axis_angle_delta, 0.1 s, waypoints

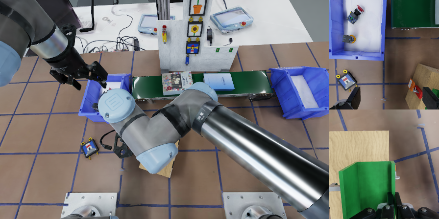R 326 93 223, 0 0 -100, 29 96 0, 5. L 471 243 388, 0 -5 -100, 1 -100 5, 88. Camera 183 -26 814, 41 5 -91, -1 -100 -6

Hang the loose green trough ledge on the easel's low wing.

right position: 7.9 -7.1 1.0; rotation: -0.31 -0.20 0.93 23.6; gripper: 0.0
left position: -3.0 -1.0 -7.0; rotation: -0.46 -0.37 -0.81 26.0; gripper: 8.2
